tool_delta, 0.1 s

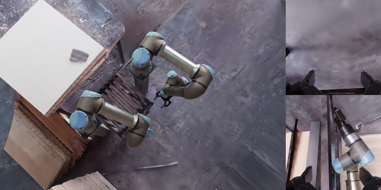R 127 2213 366, -72 39 -57, 62 1 -78, 88. L -55 2531 218, -35 88 33, -69 0 -72, 88. Camera 1797, 0 98 20, 100 0 0

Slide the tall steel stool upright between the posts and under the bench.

R500500500 L487501507500499500500
